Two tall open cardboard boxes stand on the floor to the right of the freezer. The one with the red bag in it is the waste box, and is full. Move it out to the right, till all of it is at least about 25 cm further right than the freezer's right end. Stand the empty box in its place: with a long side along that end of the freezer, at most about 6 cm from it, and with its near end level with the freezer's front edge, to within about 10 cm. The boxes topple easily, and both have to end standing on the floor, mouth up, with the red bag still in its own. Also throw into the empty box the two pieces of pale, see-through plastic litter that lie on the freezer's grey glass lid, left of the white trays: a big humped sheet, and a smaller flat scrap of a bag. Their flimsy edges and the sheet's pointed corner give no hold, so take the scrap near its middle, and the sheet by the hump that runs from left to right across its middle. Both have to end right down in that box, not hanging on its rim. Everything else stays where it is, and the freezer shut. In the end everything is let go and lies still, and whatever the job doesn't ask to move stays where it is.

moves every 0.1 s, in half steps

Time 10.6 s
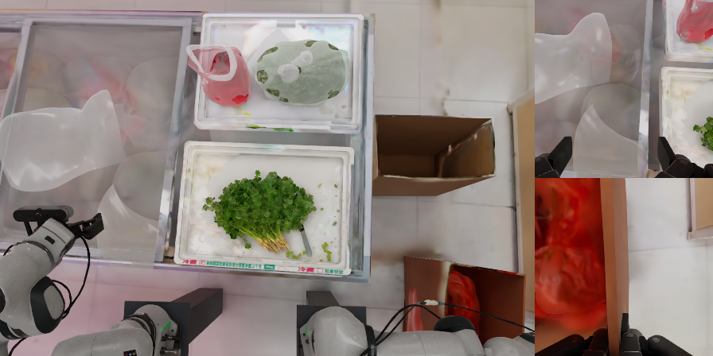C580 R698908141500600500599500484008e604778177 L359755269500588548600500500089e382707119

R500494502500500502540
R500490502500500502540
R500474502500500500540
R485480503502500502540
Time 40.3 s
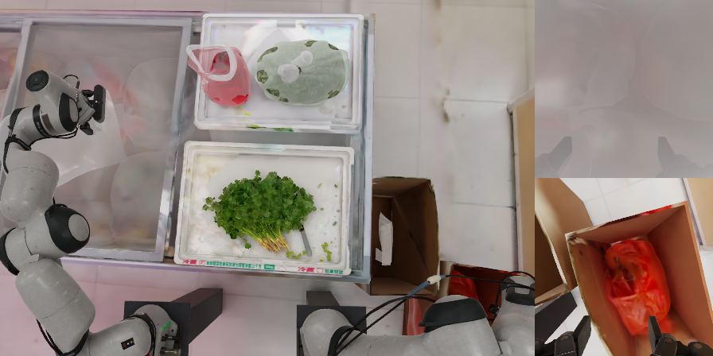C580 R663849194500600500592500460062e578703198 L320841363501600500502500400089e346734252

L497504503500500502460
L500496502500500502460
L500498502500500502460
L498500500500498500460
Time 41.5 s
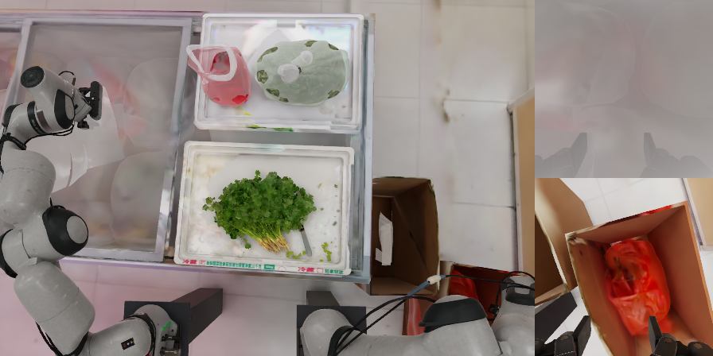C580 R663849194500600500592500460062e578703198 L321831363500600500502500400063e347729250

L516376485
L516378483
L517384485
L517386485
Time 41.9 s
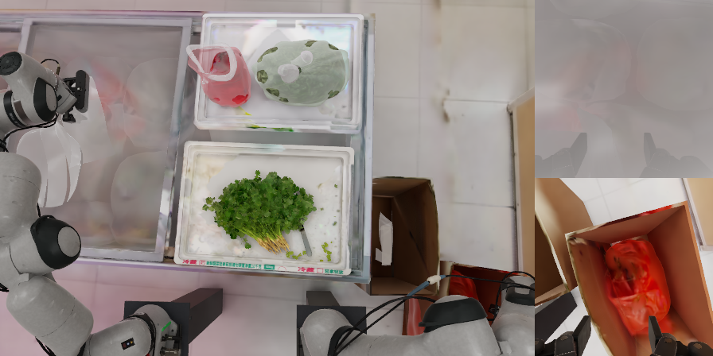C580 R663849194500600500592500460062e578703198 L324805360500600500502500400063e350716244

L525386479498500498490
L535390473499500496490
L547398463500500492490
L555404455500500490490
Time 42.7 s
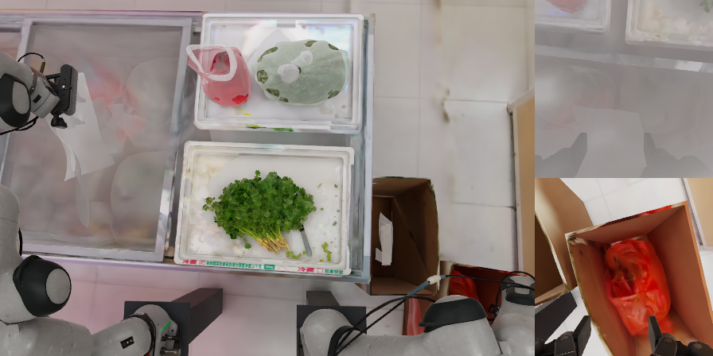C580 R663849194500600500592500460062e578703198 L349764342515599500501499400063e359693223

L600432417500500480490
L602432418500500480490
L601432420502500480490
L605436422502500480490
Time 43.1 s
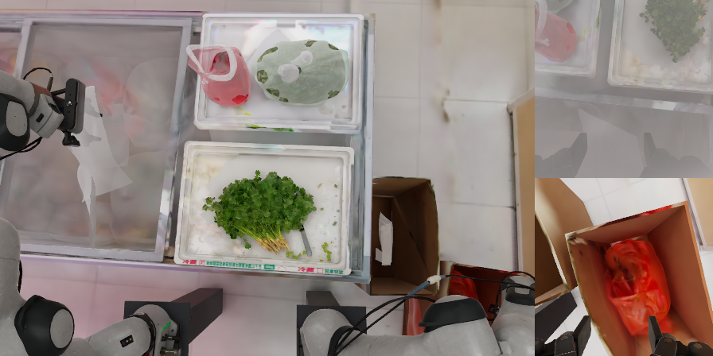C580 R663849194500600500592500460062e578703198 L371749325529596500501500400063e368684206

L608444425500500480490
L611452432500500482490
L619462440499500484490
L625466443501500484490
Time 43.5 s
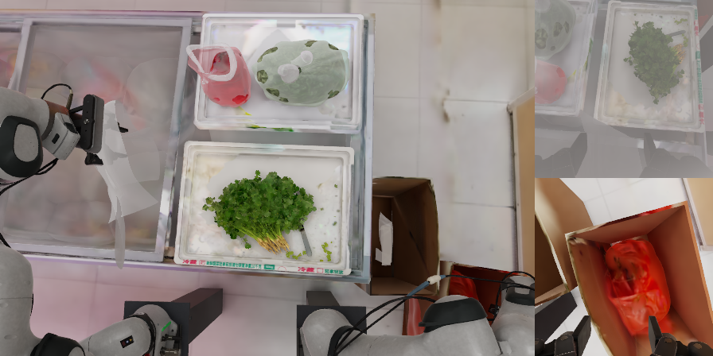C580 R663849194500600500592500460062e578703198 L395738311542591500500500400063e376680192

L630476448501498484490
L631482454501498484490
L639494460501498484490
L643496465501498484490
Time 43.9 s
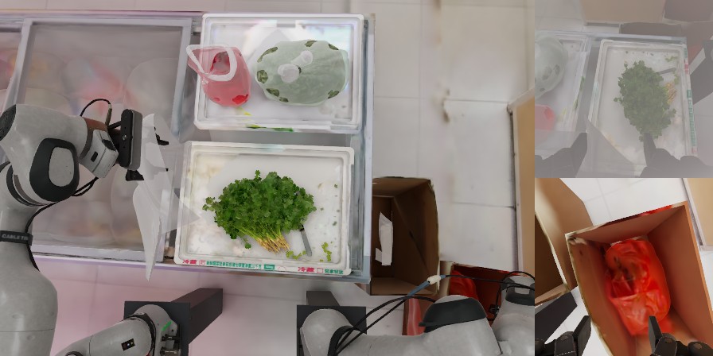C580 R663849194500600500592500460062e578703198 L424734302552585500501500400063e383679182

L642502467501498486490
L646504468501498486490
L648504468501496486490
L644504470501496486490
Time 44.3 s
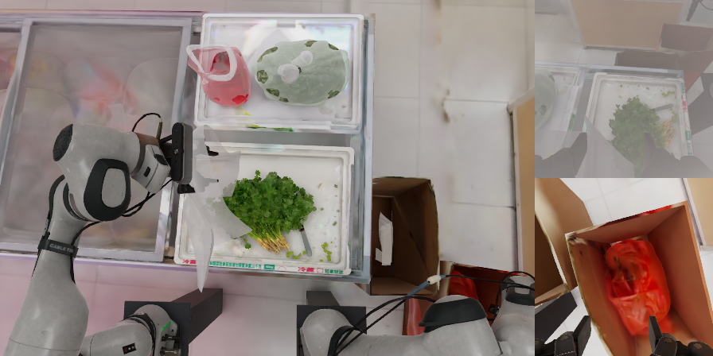C580 R663849194500600500592500460062e578703198 L455735295561579501502500400063e386680177

L644502470501498486490
L646502470501498486490
L647504472501498486490
L647504474501496486490e499498533
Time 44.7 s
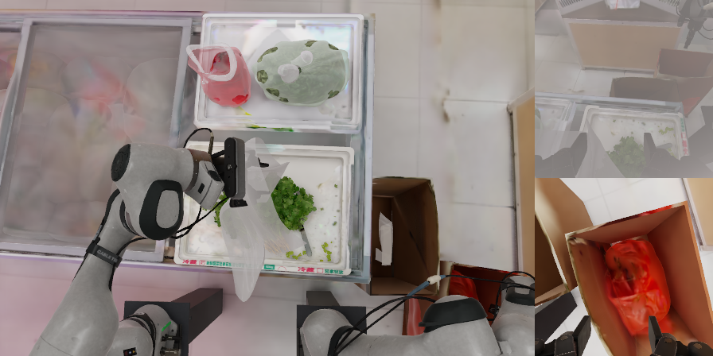C580 R663849194500600500592500460062e578703198 L486735287569573502503501400063e388680179

L647502474501498486490
L649504475501498486490
L647502474499498485490
L647500474501498486490
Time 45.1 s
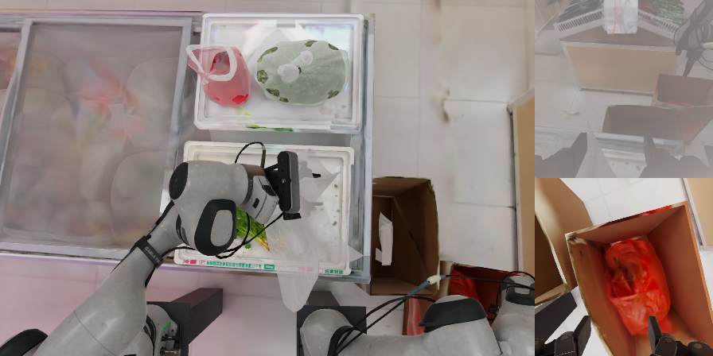C580 R663849194500600500592500460062e578703198 L517735280576565503503500400063e389681190

L649502475501498486490
L651502475501498486490
L651502475501498486490
L649500475501498486490
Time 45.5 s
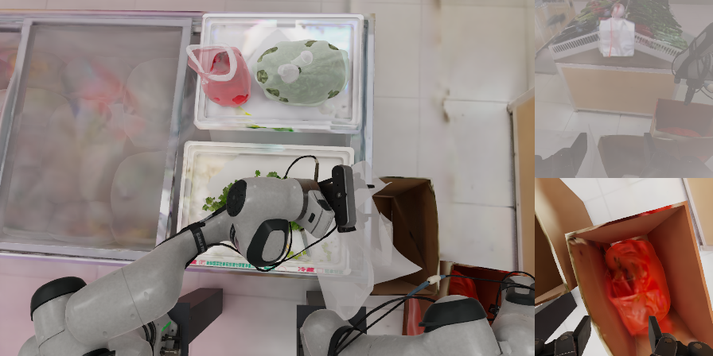C580 R663849194500600500592500460062e578703198 L549736274582557504504500400063e397688210

L640508475501498486490
L632516477501498488490
L616532484500498490490
L605542486502498492490
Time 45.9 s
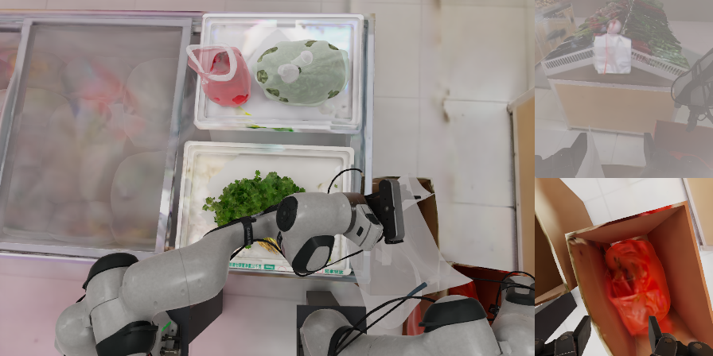C580 R663849194500600500592500460062e578703198 L575742268587550504505500400063e413701220

L586560490502498492490
L576572490501498494490
L559590494
L548598496
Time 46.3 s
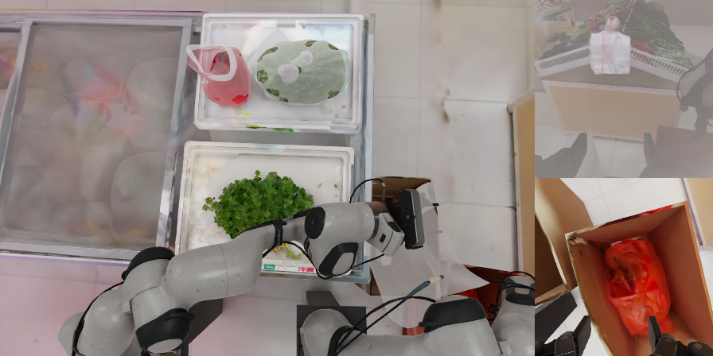C580 R663849194500600500592500460062e578703198 L589760265588548505506500400063e427715222

L537606498
L533610499
L533612499
L536612495
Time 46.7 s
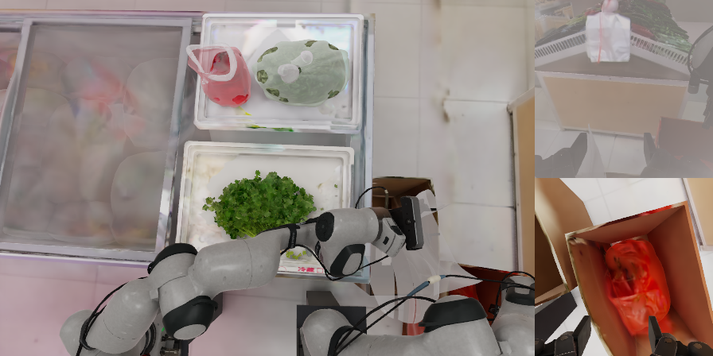C580 R663849194500600500592500460062e578703198 L595784264588548505506500400063e435731224

L535612497
L535612497
L531598499
L529584498
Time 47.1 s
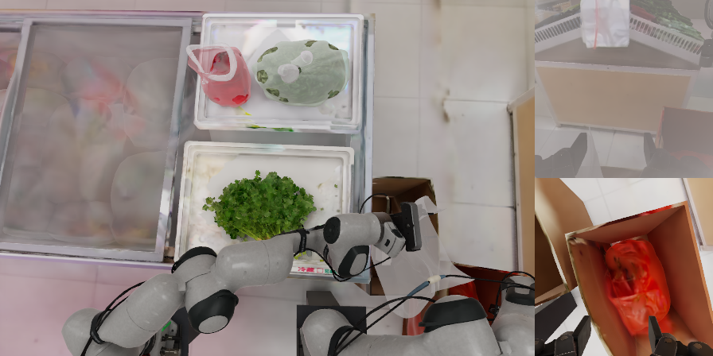C580 R663849194500600500592500460062e578703198 L601808263588548505506500400063e443750223

L520552500
L514530501
L508506502
L504498501
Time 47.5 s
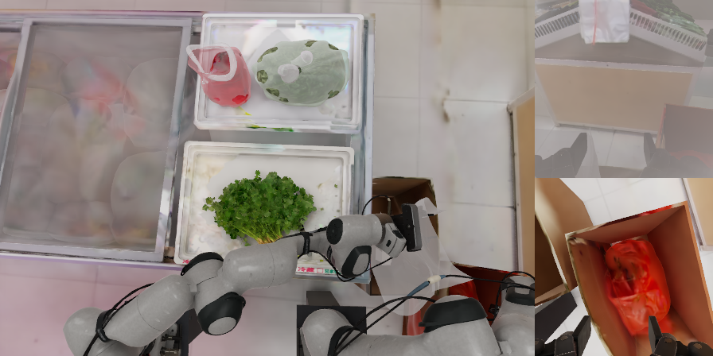C580 R663849194500600500592500460062e578703198 L603814263588547505506500400063e445759220

hold
hold
hold
hold
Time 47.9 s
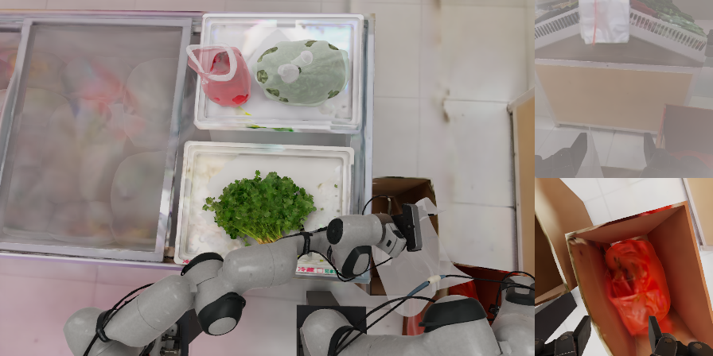C580 R663849194500600500592500460062e578703198 L604814263588547505506500400063e445759220

hold
L495498503500500498527
L491496504500500498527
L478494508500500500527
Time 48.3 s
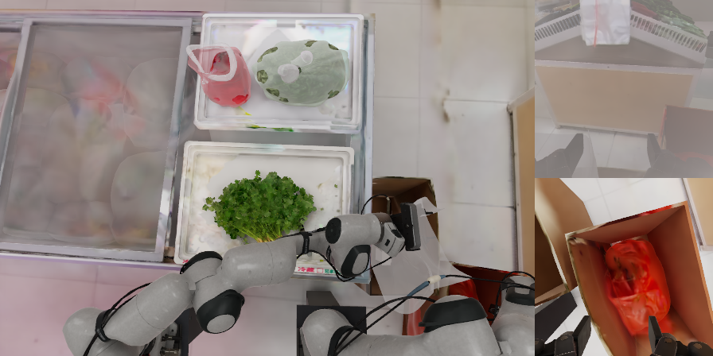C580 R663849194500600500592500460062e578703198 L602814264588546506506500400075e444757222

L467490509500500500519
L452484512500500500510
L442486514
L429482517
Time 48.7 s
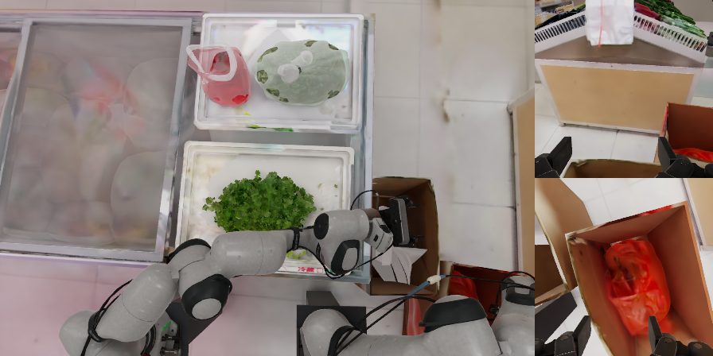C580 R663849194500600500592500460062e578703198 L593811267588546506507500400089e436748231

L422476520
L407472525
L396470527
L385466528
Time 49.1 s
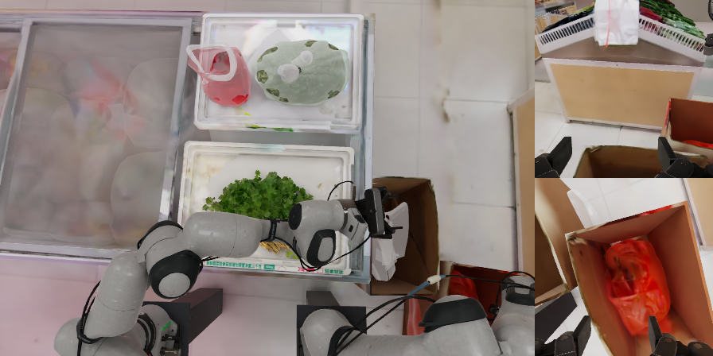C580 R663849194500600500592500460062e578703198 L575804274589546506507500400089e420737243

L379466531
L379466531
L379466531
L396470525
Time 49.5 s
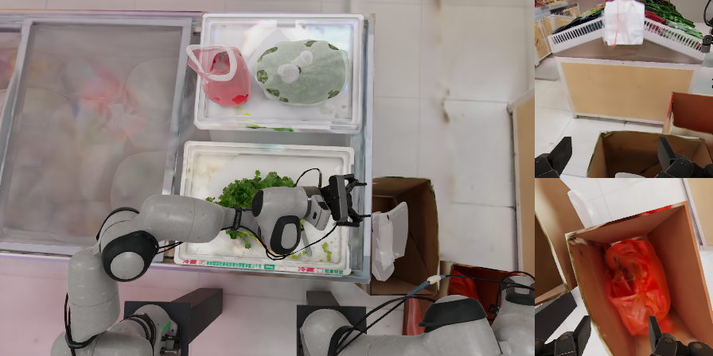C580 R663849194500600500592500460062e578703198 L551797282589546506507500400089e398729251

L412474518
L445484509
L465492503
L486500499
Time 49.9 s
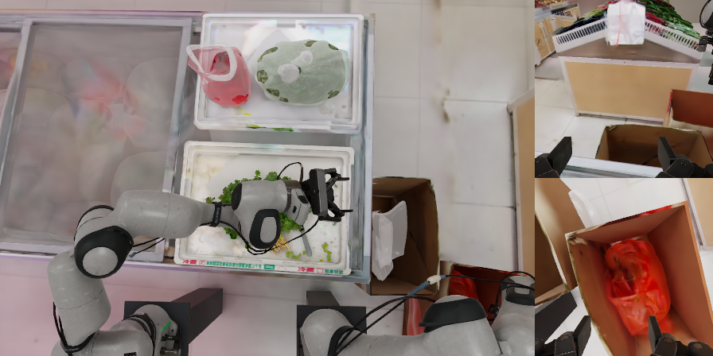C580 R663849194500600500592500460062e578703198 L540793285589546506506500400089e386725253

L494502499
hold
hold
hold
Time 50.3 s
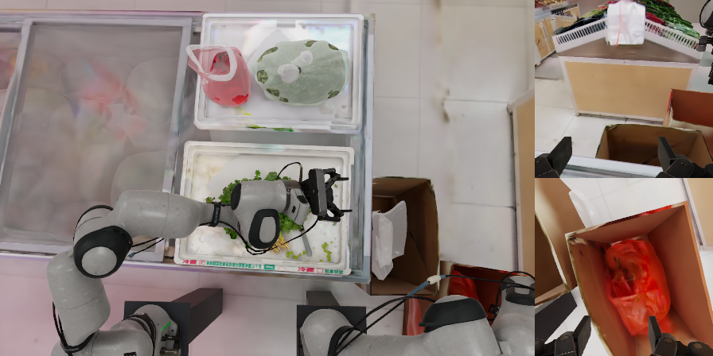C580 R663849194500600500592500460062e578703198 L540794285589546506506500400089e386725253

hold
hold
hold
hold
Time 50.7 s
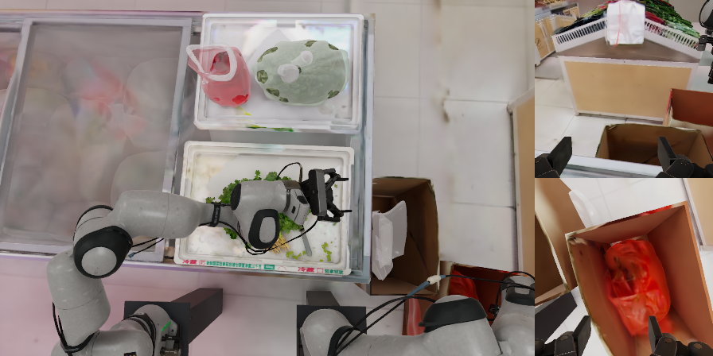C580 R663849194500600500592500460062e578703198 L540794285589546506506500400089e386725253

hold
hold
hold
hold
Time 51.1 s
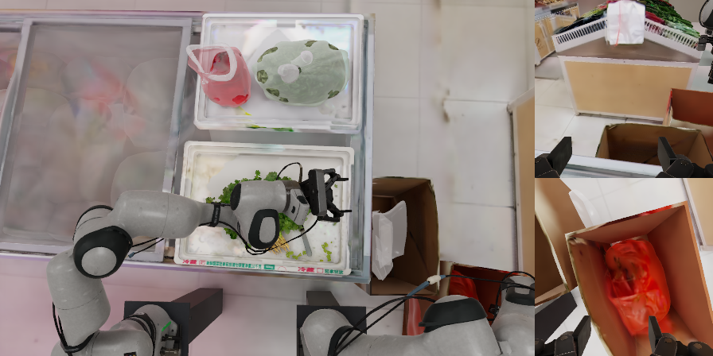C580 R663849194500600500592500460062e578703198 L540794285588546506506500400089e386725253

hold
hold
hold
hold
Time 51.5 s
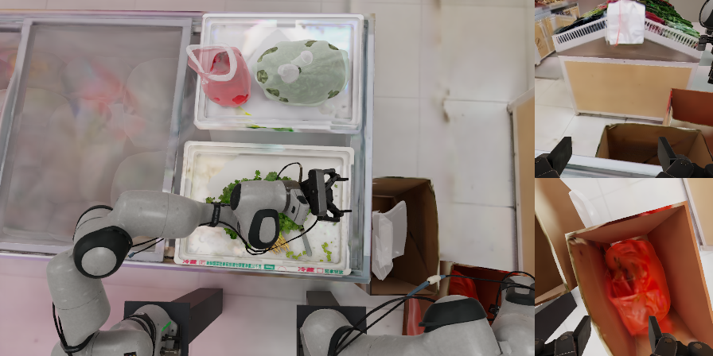C580 R663849194500600500592500460062e578703198 L540794285588546506506500400089e386725253

done
